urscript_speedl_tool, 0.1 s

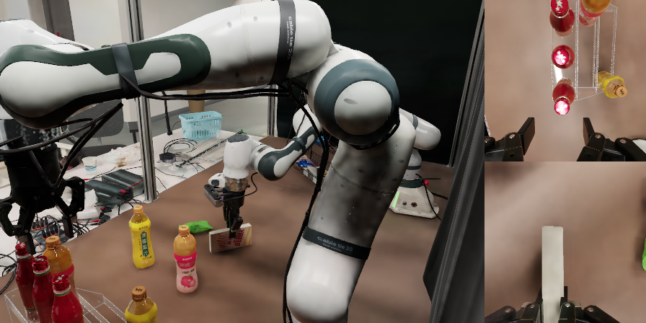R -39 697 1133, -7 100 -2, -39 -1 92, 19. L -330 349 543, 2 100 -2, 65 0 76, 60. Camera 762, 0 35 94, 100 0 0

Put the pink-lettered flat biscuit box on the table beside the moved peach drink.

speedl(in_tool([0.000, 0.000, 0.000, 0.00, 0.00, 0.00]), a=5) # right
rq_move(202) # right
speedl(in_tool([0.000, 0.000, 0.000, 0.00, 0.00, 0.00]), a=5) # left
rq_move(81) # left
